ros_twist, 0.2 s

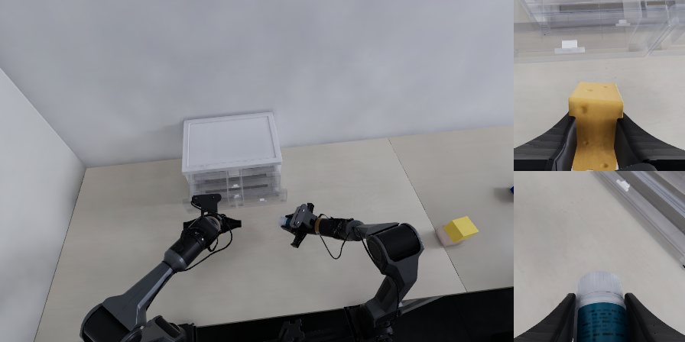R 323 -93 81, 46 67 -59, 86 -51 8, 34. L 290 144 219, 52 -2 -86, -6 -100 -2, 24. Camera -109 37 1043, 57 -4 -82, -10 -99 -2

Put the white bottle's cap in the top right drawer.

right_twist: {linear: {x: 0.042, y: -0.067, z: 0.038}, angular: {x: -0.19, y: -0.04, z: -0.43}}
right_gripper: {position: 0.030}
left_twist: {linear: {x: 0.074, y: 0.025, z: 0.120}, angular: {x: -0.02, y: 0.02, z: -0.11}}
left_gripper: {position: 0.020}
